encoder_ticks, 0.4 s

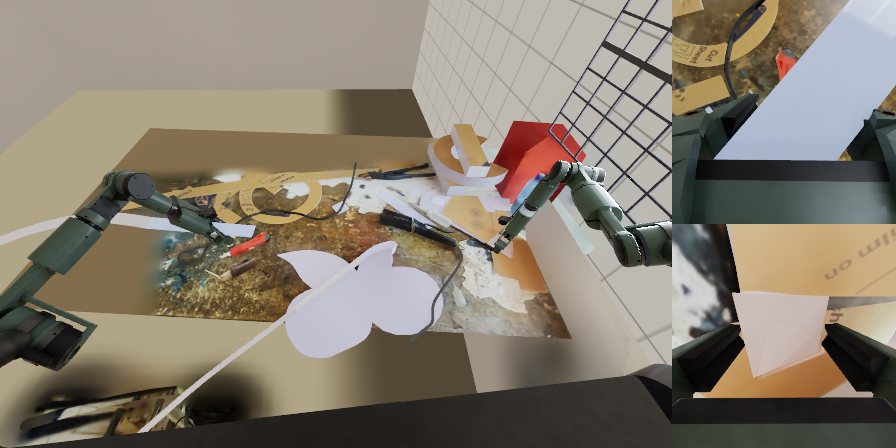R joints 139 -55 -87 -19 33 79 -61, 666 -655 4, 2 2 -100, 61 -79 0, 75. L joints 46 80 -72 -64 -47 74 35, 721 276 106, 24 -44 -87, -88 -48 0, 56. Torso joints 668. Base. Head -6 49. Camera 107 -7 821, 66 -7 -75, -10 -99 1
3625,1425,1056,1826,2418,2945,1353,75,2577,2953,1227,1320,1515,2894,2448,56,668,0,0,2048,1984,2602

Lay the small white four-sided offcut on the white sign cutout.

3626,1425,1056,1825,2416,2946,1349,70,2577,2953,1227,1320,1515,2895,2447,57,668,0,0,2048,1984,2602
